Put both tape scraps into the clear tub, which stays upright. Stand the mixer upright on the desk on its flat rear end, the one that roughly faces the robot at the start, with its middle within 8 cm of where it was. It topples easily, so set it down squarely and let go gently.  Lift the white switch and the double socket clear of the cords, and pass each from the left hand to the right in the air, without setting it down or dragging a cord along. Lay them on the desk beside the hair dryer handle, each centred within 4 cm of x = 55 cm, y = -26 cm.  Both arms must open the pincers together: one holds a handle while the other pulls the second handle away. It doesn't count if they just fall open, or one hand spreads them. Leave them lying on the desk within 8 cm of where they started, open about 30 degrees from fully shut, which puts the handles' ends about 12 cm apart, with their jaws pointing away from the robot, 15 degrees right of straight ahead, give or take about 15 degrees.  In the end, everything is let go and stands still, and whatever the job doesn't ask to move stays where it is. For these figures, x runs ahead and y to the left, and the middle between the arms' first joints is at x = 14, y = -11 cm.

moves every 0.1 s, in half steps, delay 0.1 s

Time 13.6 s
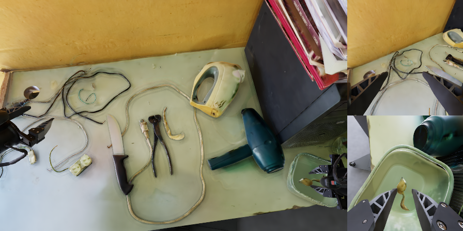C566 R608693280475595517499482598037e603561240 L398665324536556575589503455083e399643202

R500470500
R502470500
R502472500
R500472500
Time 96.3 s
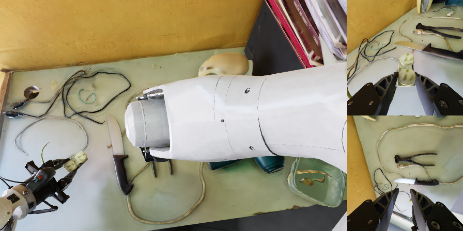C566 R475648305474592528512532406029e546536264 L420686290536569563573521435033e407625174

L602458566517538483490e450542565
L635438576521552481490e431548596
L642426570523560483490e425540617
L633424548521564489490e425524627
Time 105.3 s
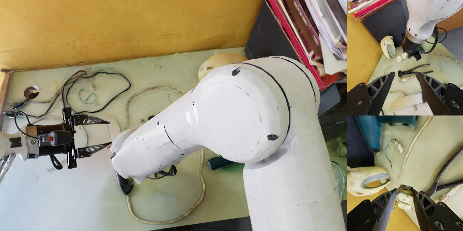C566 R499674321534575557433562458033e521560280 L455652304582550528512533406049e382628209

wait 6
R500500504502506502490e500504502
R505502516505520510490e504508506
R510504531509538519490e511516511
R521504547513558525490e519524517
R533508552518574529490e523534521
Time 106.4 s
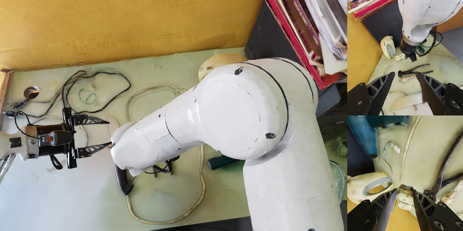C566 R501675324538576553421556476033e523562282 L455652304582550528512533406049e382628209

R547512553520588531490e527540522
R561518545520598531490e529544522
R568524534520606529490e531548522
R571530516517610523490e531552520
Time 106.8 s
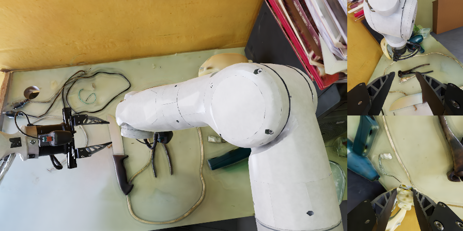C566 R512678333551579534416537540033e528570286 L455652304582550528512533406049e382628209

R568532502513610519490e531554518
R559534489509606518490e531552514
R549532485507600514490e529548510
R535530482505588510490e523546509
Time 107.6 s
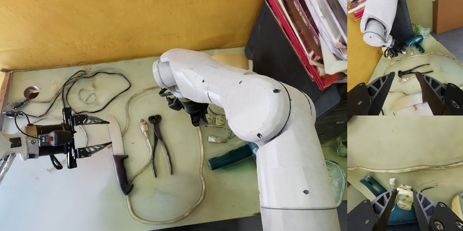C566 R528689328542588477511521597033e537587291 L455652304582550528512533406049e382628209

hold
hold
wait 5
R500512500
R500524500
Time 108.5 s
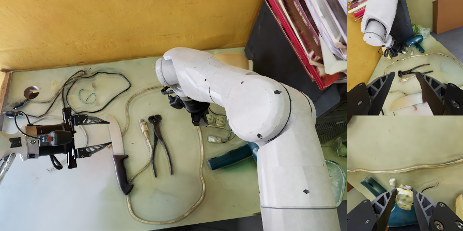C566 R529689328541588475514521597033e538588291 L455652304582550528512533406049e382628209

R500528500
R498528500
R498528500e478518497
R498524500e478512497
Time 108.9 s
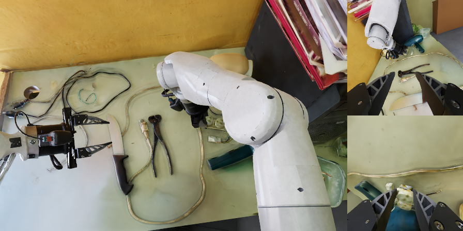C566 R529695328540588475514521597033e537592291 L455652304582550528512533406049e382628209

R504514502
R504512500
R500508498500500500514
R500504498500502500512
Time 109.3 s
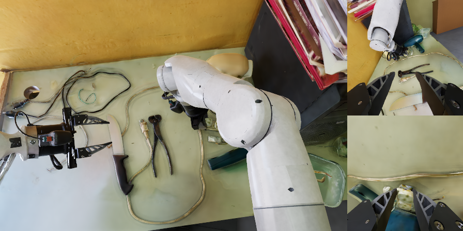C566 R529697328540588475514521597034e534594291 L455652304582550528512533406049e382628209

R500502498500500500510
hold
hold
hold
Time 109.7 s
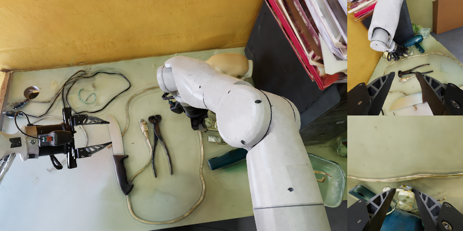C566 R529698328540588475515521597044e534594291 L455652304582550528512533406049e382628209

R498488502
R494476504
R492470504
R492474504
R492474502
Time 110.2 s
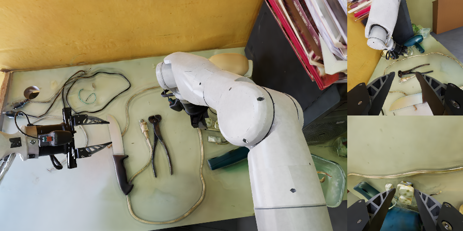C566 R529694328541588475515521597044e534591291 L455652304582550528512533406049e382628209

R490472503e484474497
R490470505e480474497
R496468508
R496470506
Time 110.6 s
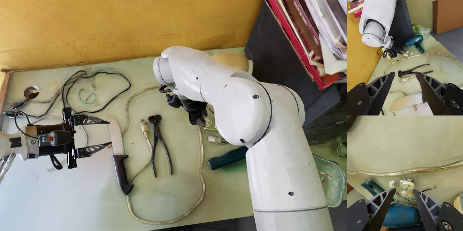C566 R527688329540588475515521597044e532587290 L455652304582550528512533406049e382628209

R492470504
R494478502
R496490502
R496498498
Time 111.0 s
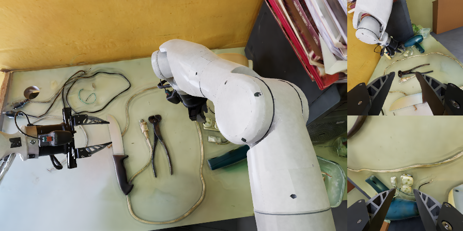C566 R526684330541588475515521597044e532584290 L455652304582550528512533406049e382628209

R496498500
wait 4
L500500500500500502500e496496504
L500504500500502506500e490488509
L498506502499504510500e483478515
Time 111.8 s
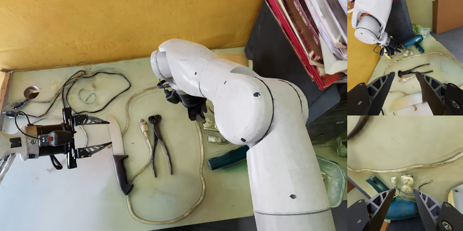C566 R526683330541588475514521597044e531583290 L455652304582550527511533406049e382627210

L496510504499504514500e477468521
L496514506501506518500e474458528
L498518504501508522500e470448536
L498520504501510524500e469440544
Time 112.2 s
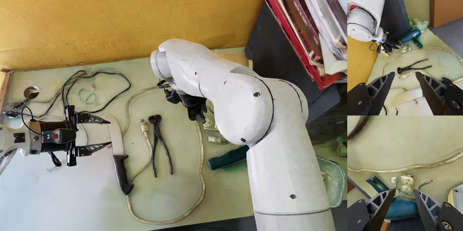C566 R526683330541588475514521597044e531583290 L454654305577559524504534406050e377620215

L500520504502512528500e471432552
L500522506502514530500e476426562
L506524506504518532500e480420569
L508526504504520532500e488416577
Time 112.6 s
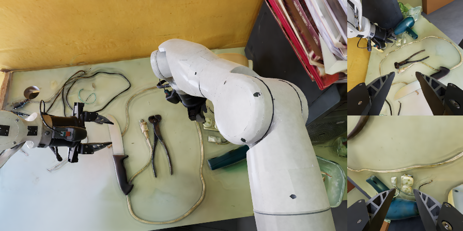C566 R526683330541588475514521597044e531583290 L455658306566573518488535407050e372605226

L512528501504522532500e499414580
L518530501506524532500e511416586
L524532497508526532500e523418591
L524532495508528532500e535420590
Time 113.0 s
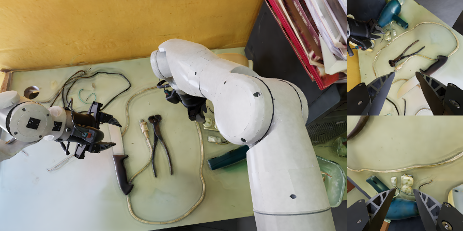C566 R526683330541588475514521597044e531583290 L458664307550586512465533412050e373588244

L529532490508530530500e548426593
L535536486508532526500e559434591
L537538480507534524500e569442588
L537540476507534524500e577450584
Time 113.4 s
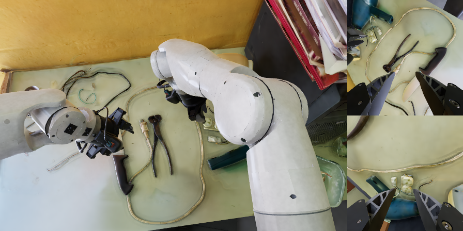C566 R526683330541588475514521597044e531583290 L465671305534594508440528425050e383573263

L540540470507534522500e585458577
L542538465507534518500e588466571
L540538464505534514500e588474561
L536536462505534512500e587482553
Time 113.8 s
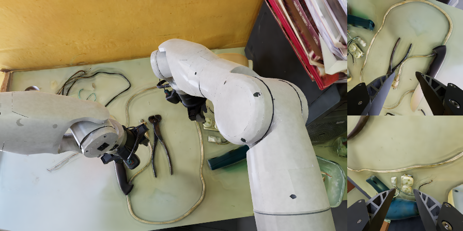C566 R526683330540588475514521597044e531583290 L473679299522597506420522444050e400565279

L532534460505530512500e585488543
L528532458503528510500e578494537
L526528460500526508500e570498528
L522524467500522506500e561500522
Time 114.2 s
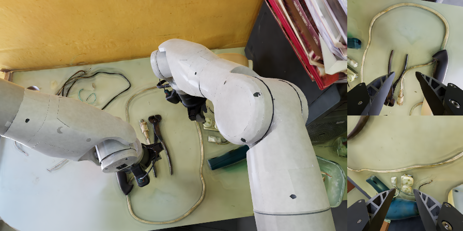C566 R526683330540588475514521597044e531583290 L480685290515599505409516463050e417562287

L519518475502516504500e549500515
L513514481502512502500e537500510
L509508487500508500500e520500505
L502504494e508502502
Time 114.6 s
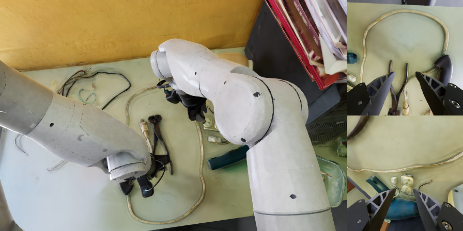C566 R526683330540588475514521597044e531583290 L483689286514599504405514473050e426562290

hold
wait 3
R498502498500502502500e504498500
R496508492501504510500e514490501
R491512486503506518500e532478500
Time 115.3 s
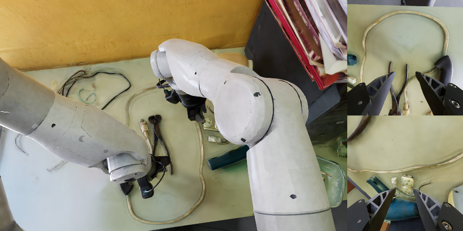C566 R525684329538589475515521597044e532583290 L483689285514599504405514474050e427562291

R487512481505510524500e546470499
R475508475508514530500e554462497
R468500472508516532500e560458493
R462490468510518531500e561458488
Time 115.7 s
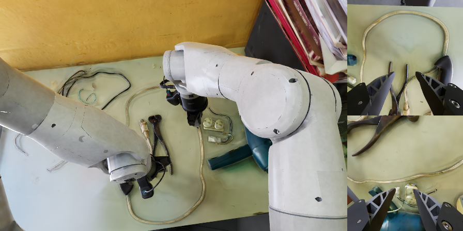C566 R520686326519596477519519596044e541576289 L483689285514599504404514474050e427562291

R460482466510520529500e561458484
R462476466509520523500e557462481
R468474470507518520500e549468481
R476476473505514516500e537476484
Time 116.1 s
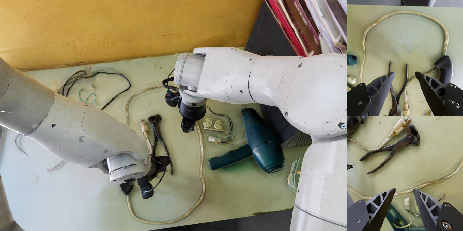C566 R512683320496599484530517594044e553569286 L483689285514599504404514474050e427562291

R489484485502508508500e523486489
R498494492e510494495
hold
hold
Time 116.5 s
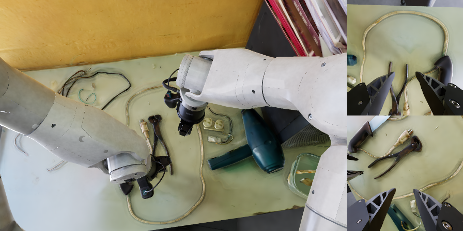C566 R509680317490598486533517593044e557566284 L483689285514599504404514474050e427562291

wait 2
R498502500500502502500e504502500
R486504501502506504500e506506502
R470508500503512510500e508512504
R456512497503516514500e510520503
R452516499503522514500e514526505
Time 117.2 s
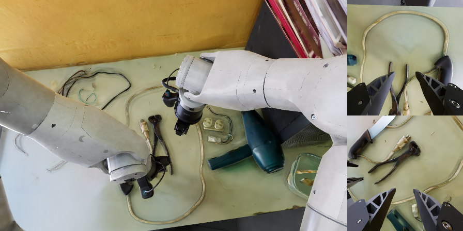C566 R505681318485598489539516591044e558568285 L483689285514599504404514474050e427562291

R448516497501528516500e516532505
R450514495499532514500e518534505
R456514495499534512500e520536505
R461514490495536510500e520538503
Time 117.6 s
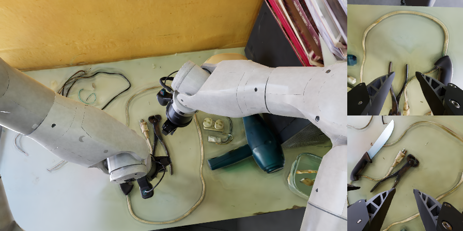C566 R496683319473596495556519580044e562573285 L483689285514599504404514474050e427562291

R473514486490538507500e522540501
R481514479488538503500e522540501
R490514473486536499500e520538499
R496512468484532497500e518534497
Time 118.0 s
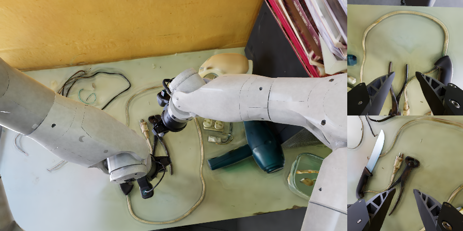C566 R491686316470595498576525560044e566580286 L483689285514599504404514474050e427562291

R502510468484528495500e518532497
R504508466486522495500e516528497
R504506468486516495500e512524497
R504506474488512497500e508518498
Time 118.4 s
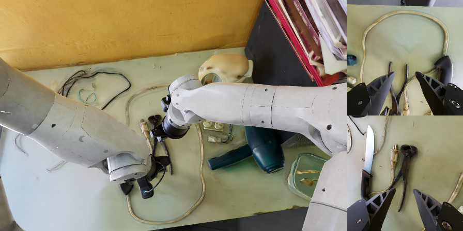C566 R492687310473596493587527541044e569586285 L483689285514599504404514474050e427562291

R501504484494508498500e506512498
R500502492e502506500
R498500496
hold
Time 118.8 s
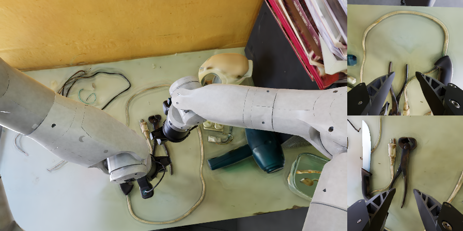C566 R493688308474596490589527536044e570588285 L483689285514599504404514474050e427562291

hold
hold
R498514498498500500476 L502512500500500500471
R496526496498498500476 L502524500500498500471
R498522496500498500487 L500520504502498500484
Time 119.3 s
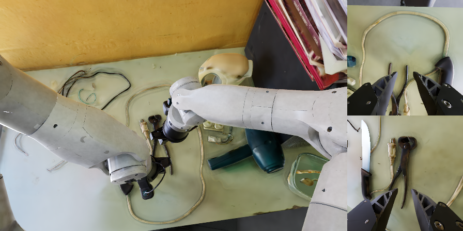C566 R493689308474596490589528536028e570589285 L483691284514599503404514474030e427563291

R498522496 L500518506
R498524498 L500520504
R498526496 L500522504
R498516498 L500514504
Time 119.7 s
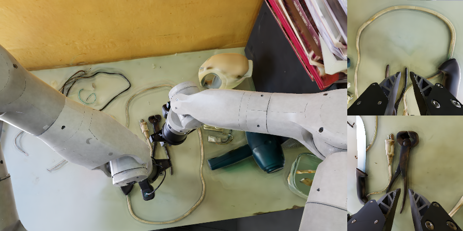C566 R492693307474596490589528536021e569592285 L483695284514599504405514474022e429567293

R498514498 L500514506
R498518500 L502516506
R500520498 L500516506
R500514498 L500512506
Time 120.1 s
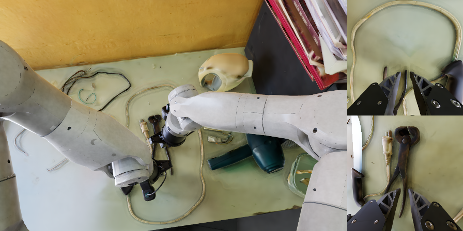C566 R492696307474596490589528536021e568594286 L484698284514599503405514474022e430569294

R498512498 L500510506
R498514500 L500510506
R500512500 L500508506e516498501
R500506500500500498479 L500504506500498502478e514496501
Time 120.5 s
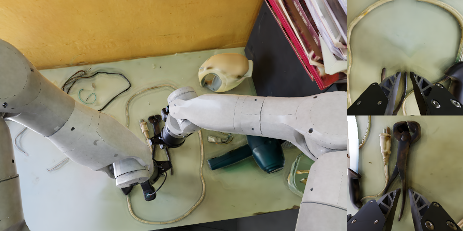C566 R491698307474596490589528536021e568595286 L484700284514599503405514474022e431571295

R500500500500500500479 L500500500500500500478
R500500500500500500492 L500500500500500500491
R500500500500500500492 L500500500500500500495
R502500502500500500492 L502500502500500500495
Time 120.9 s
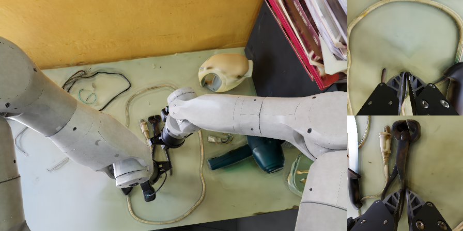C566 R491699306474596489589528536008e567595286 L484700284514599503404514474005e433570295

L502500502500500500495
hold
R502494502 L502494506500498500495
R502488502502500498492 L503486510502496500495
R500478504 L501476510
R498472502 L498472508
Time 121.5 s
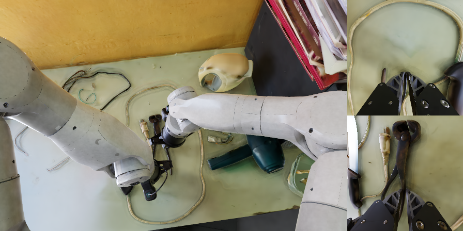C566 R492697307475596490589527536008e568594286 L484698284514599503405514473005e432569295

R498480500 L500482506
R498490498 L500492506
R498496498 L500498504
R498496498 L500498506
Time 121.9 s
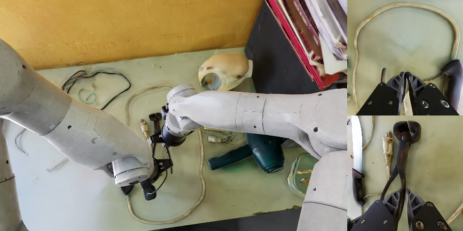C566 R492695307475596491589526536008e568592286 L484696285514599503405514473005e431567293

R498496498 L500498506
R496496498 L500498506
R496496498 L498498506
R496498498 L498498504
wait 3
R504500494498506500492 L500500500500506500495
R509498489498512500492 L500500498500514500495
R517500485500520500492 L500500496500522500495
